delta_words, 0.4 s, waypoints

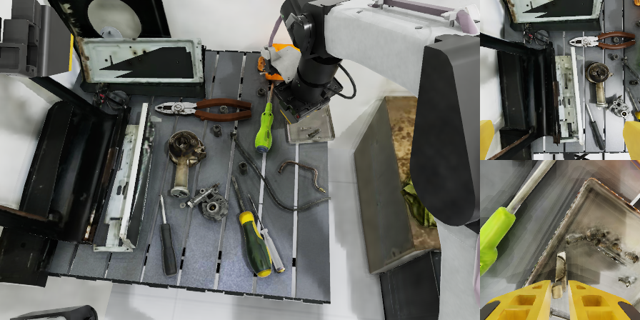R 85 534 373, -9 99 13, 84 0 55, 11. L -244 245 251, 6 89 46, 99 -2 -11, 94. Camera 555, -4 89 46, 100 5 0

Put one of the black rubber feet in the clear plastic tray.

R up 20 away 5 tipaway 0 open 13 L right 0
